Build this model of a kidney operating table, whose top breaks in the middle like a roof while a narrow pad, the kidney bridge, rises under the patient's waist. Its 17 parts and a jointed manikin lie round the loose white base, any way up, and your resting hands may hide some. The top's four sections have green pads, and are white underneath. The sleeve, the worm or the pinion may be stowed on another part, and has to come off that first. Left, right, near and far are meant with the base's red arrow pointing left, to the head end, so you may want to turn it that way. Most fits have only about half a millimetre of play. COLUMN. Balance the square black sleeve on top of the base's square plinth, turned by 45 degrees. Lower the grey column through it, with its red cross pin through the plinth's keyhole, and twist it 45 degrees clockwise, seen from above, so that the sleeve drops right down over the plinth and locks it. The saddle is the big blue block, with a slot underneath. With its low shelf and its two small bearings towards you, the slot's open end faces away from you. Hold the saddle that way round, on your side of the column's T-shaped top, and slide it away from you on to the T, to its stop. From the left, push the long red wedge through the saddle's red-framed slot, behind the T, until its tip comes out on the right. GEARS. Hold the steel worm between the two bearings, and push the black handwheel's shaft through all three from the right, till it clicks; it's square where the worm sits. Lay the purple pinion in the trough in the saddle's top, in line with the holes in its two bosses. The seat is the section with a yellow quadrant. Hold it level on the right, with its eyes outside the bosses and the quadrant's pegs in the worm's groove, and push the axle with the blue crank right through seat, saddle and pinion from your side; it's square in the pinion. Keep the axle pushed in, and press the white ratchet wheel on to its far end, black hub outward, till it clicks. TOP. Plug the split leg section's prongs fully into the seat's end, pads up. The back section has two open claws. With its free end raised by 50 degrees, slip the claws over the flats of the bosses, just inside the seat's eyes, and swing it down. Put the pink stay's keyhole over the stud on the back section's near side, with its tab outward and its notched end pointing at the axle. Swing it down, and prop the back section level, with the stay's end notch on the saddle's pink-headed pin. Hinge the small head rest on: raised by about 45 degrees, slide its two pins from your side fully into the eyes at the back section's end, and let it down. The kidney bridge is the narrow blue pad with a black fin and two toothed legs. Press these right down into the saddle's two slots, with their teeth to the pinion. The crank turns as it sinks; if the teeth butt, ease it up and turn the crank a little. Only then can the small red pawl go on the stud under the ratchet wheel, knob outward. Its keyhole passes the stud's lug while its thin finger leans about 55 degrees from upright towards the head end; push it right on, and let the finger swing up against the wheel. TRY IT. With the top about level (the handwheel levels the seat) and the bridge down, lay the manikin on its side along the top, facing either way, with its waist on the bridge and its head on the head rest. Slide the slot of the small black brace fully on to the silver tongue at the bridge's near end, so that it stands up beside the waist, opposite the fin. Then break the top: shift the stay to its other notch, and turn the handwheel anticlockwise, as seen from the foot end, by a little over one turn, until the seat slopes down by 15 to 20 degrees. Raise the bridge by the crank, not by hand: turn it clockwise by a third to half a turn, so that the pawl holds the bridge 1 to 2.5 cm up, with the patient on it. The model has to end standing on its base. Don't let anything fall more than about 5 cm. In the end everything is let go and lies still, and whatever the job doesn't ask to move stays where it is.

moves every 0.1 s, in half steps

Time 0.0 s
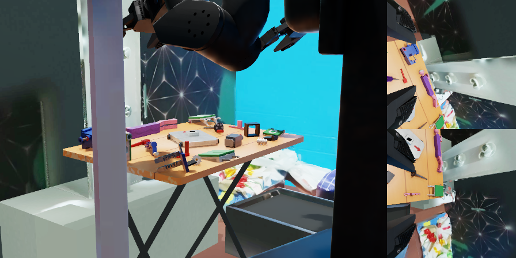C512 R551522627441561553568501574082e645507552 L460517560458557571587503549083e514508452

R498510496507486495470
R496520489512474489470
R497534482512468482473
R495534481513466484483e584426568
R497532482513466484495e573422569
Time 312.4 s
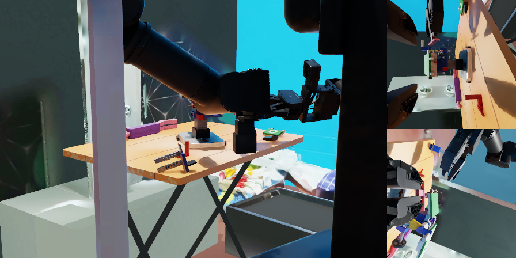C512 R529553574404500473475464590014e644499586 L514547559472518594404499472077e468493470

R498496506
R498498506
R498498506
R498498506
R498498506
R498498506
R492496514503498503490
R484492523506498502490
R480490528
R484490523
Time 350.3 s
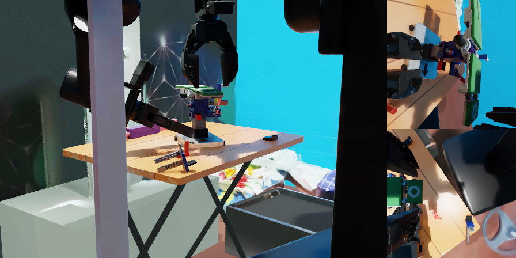C512 R511540559505599491404502472065e570449616 L497572577578542546550501413020e463489491

R507462501482512509479e561520533 L491494495
R522484495472516509482
R523488488469516513491
R528494491467518512500
R527496489468518511500
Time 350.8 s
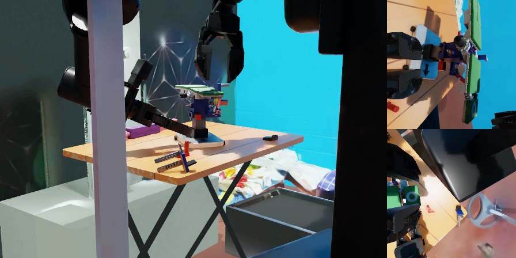C512 R515535557491594467402486486046e590456624 L496571576578542546550501413020e462488491

R526500490470520512500
R527502489470520512500
R529506490470522509500
R526508490470524509500
R526510490470524509500
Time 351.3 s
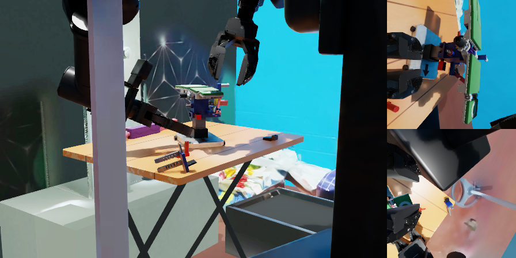C512 R521536554473580446404474510046e613463625 L496571576578542546550501413020e462488491

R529514490472524509500
R528518491474526507500
R529520490472528506500
R529526490473528504500
R530532491476530501500
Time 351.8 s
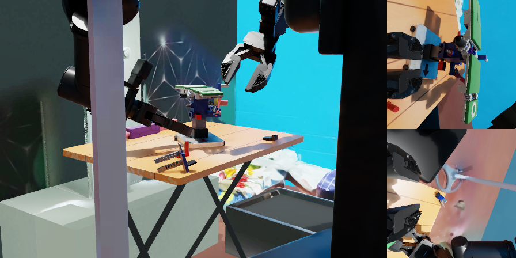C512 R526539551452562438412472539046e631468620 L497571576578542546550501413020e462488491

R526534487477532500500
R521536483477532500500
R513540477480532499500
R508546473483534496500
R500548464481534495500
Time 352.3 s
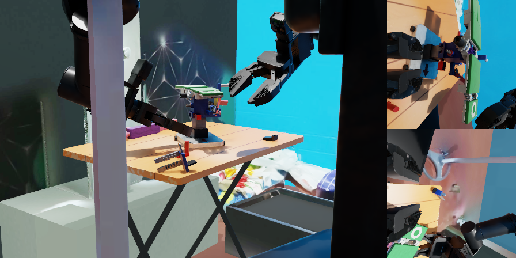C512 R527545547435551444427478565046e639472615 L497571576578542546550501413020e462488491

R494552459482532493500e505554465
R485556457488528493500e490562464
R474554459491526492500
R469554459492524494500
R467556461492522494500
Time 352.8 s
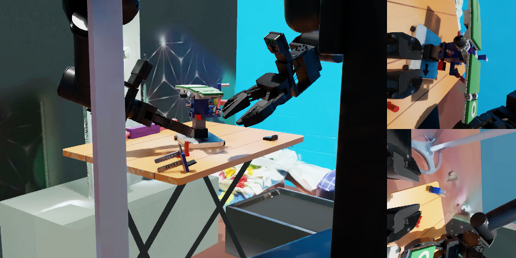C512 R520557535423547458447489584046e634488606 L497571576578542546550501413020e462488491

R469558459491522492500
R469554465493522492500
R483542476497514495500
R487534482497512495500
R484534487498512496500
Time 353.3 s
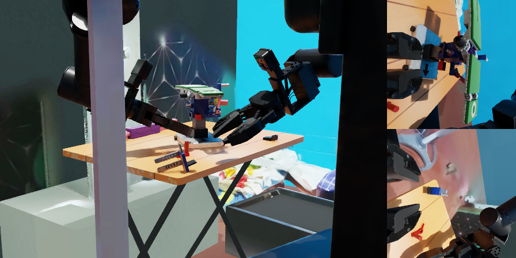C512 R513566527419548467460496592046e628499596 L497571576578542546550501413020e462488491

R485530480498510496500
R490530487498510496500e495522468
R492524491498508496500e500518472
R497522495498506496500
R495518496
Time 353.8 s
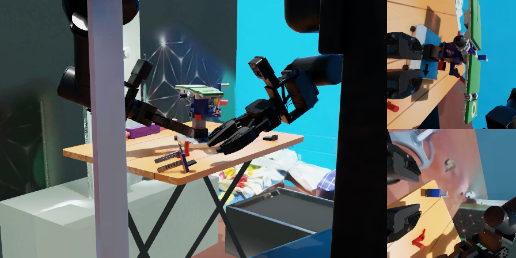C512 R510570523417548471466498594046e626504590 L497571576578542546550501413020e462488491

R497518497500504497500
R497516497500506497500
R497516495500506497500
R498516496
R500512500
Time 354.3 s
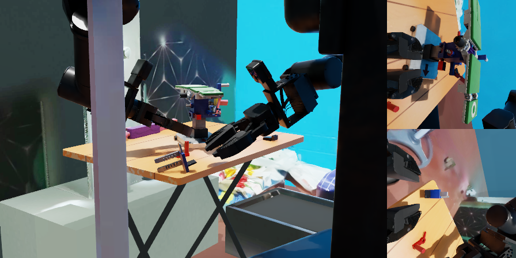C512 R508572522417549474470499595046e624506587 L497571576578542546550501413020e462488491

R502510504
R503508503
R505508504
R505508504
R503508503
R503508503
R505508504
R505508504
R505508504
R505508504
R505508504
R503506503
hold
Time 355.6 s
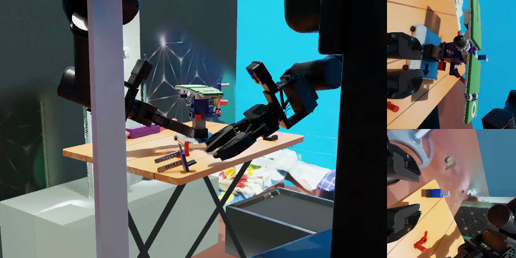C512 R509573522417549474470499595046e624506587 L497571576578542546550501413020e462488491

hold
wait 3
R481506495498500499489
R465510490500500497489
R471504492500500500491
R475504496
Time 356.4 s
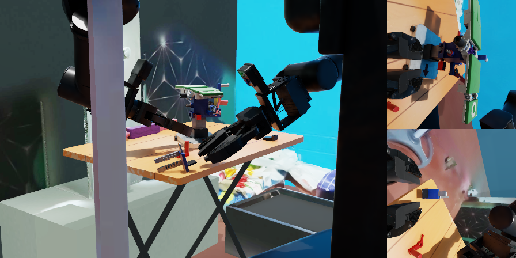C512 R504574521417550474470500595037e620508585 L497571576578542546550501413020e462488491

R475510496
R474504494
R478506498
R483506496
R484506497
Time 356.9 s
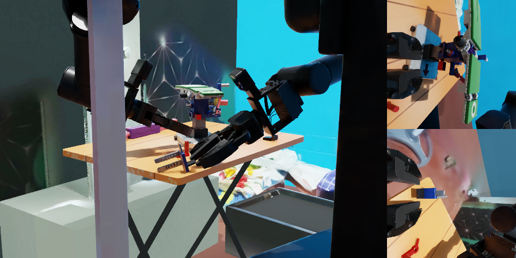C512 R499577519418550474470500595036e616509583 L497571576578542546550501413020e462488491

R490502500
R490502500
R487502497
R485504496
R488504498
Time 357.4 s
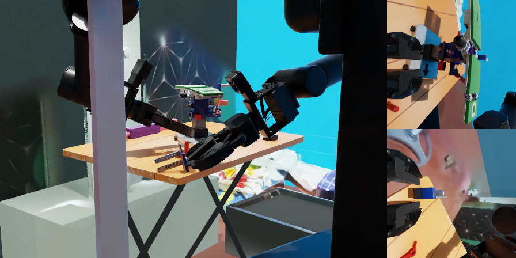C512 R497578519418550474470500595036e614510581 L497571576578542546550501413020e462488491

R493502499501500498464
R496498499501500498464
R496494499502500501473
R496494499500500503479
R496494499500500503479
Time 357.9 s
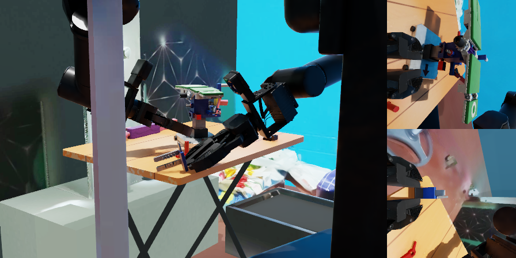C512 R497579519418551474470500595021e613510581 L497571576578542546550501413020e462488491

R497496500500500500479
hold
R496496499
R496496499
R496496499
R497496500
R497496500
R497496500
R497496500
R497496500
R497496500
R497496500
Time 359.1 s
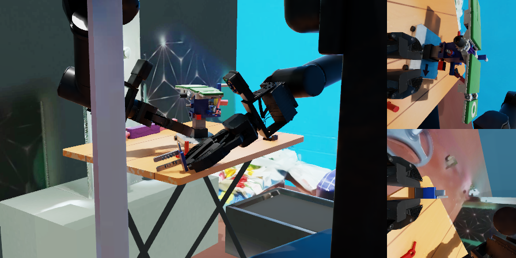C512 R497579519418551474470500595022e613510581 L497571576578542546550501413020e462487491

hold
hold
hold
R500472500 L472466519493502512510
R500446500500500503490 L446432536487502523510
R497428507506494512490 L425402555487502528508
